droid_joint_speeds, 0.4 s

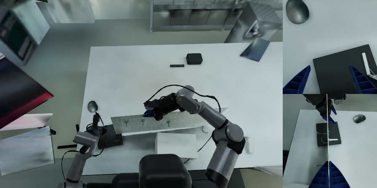R joints -83 -57 53 -88 62 -70 43, 408 5 375, -5 70 -72, 100 7 0, 1. L joints -6 42 -1 -114 -146 -75 -103, 425 323 131, 54 -5 -84, -8 -100 1, 70. Camera 55 44 1303, 47 -2 -88, -3 -100 1

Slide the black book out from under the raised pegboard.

[-0.08, -0.04, 0.10, 0.00, -0.08, 0.05, -0.03, 1.00, -0.20, 0.03, -0.20, 0.25, -0.06, 0.03, -0.18, 0.32]
